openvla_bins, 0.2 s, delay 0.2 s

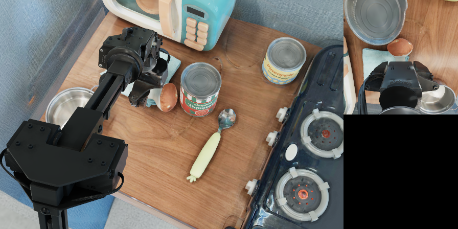R -44 -47 804, 0 36 93, -37 87 -34, 56. Camera 770, 0 -37 -93

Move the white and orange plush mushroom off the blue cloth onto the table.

129 130 130 129 129 129 226
